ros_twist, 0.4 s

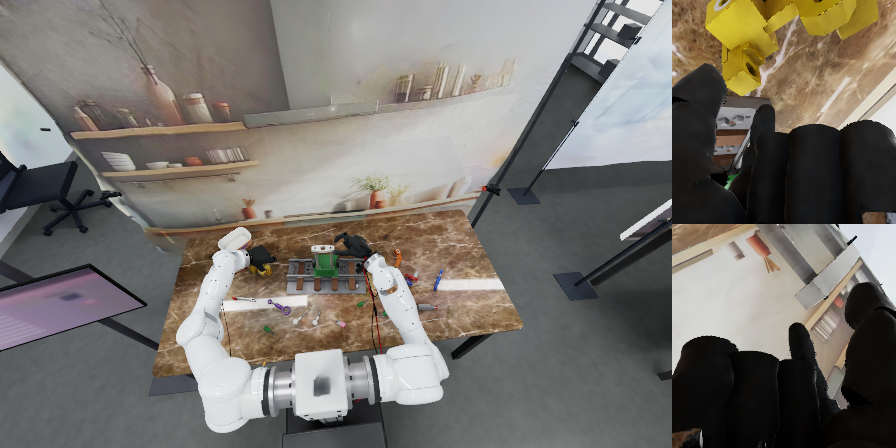R 513 -80 307, 9 100 0, -100 9 -1, 38, tips 0 -116 211, 11 -169 195, -24 -127 100, -12 -128 91, 9 -120 81. L 583 257 101, -7 -9 -99, 79 -62 0, 35, tips -29 122 204, -16 160 197, -28 125 101, -16 123 93, 2 118 87. Camera -116 -40 1262, 62 -4 -79, -9 -100 -2

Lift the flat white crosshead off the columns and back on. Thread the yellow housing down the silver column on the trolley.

right_twist: {linear: {x: 0.002, y: 0.034, z: -0.021}, angular: {x: 0.00, y: 0.00, z: 0.00}}
right_gripper: {position: 0.039}
right_thumb: {thumb_x: 0.000, thumb_y: 0.000, thumb_z: 0.000}
right_index: {index_x: 0.000, index_y: 0.000, index_z: 0.000}
right_middle: {middle_x: 0.000, middle_y: 0.000, middle_z: 0.000}
right_ring: {ring_x: 0.000, ring_y: 0.000, ring_z: 0.000}
right_little: {little_x: 0.000, little_y: 0.000, little_z: 0.000}
left_twist: {linear: {x: 0.002, y: -0.001, z: -0.039}, angular: {x: 0.01, y: 0.02, z: 0.00}}
left_gripper: {position: 0.035}
left_thumb: {thumb_x: 0.000, thumb_y: 0.000, thumb_z: 0.000}
left_index: {index_x: 0.000, index_y: 0.000, index_z: 0.000}
left_middle: {middle_x: 0.000, middle_y: 0.000, middle_z: 0.000}
left_ring: {ring_x: 0.000, ring_y: 0.000, ring_z: 0.000}
left_little: {little_x: 0.000, little_y: 0.000, little_z: 0.000}
